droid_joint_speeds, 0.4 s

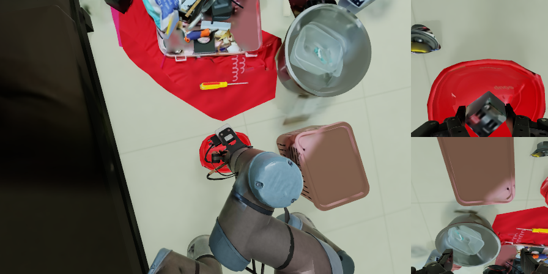R joints 45 -127 110 -95 -71 -42, 371 -283 413, 49 -4 -87, 3 100 -3, 87. L joints 55 -91 120 -118 -90 -27, 422 48 123, 0 0 -100, 17 98 0, 55. Camera 521 153 654, -6 -7 -100, -20 -98 8

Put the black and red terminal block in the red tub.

[0.00, 0.00, 0.00, 0.00, 0.00, 0.00, 0.00, 0.00, 0.22, 0.18, -0.40, 0.00, 0.00, 0.83]
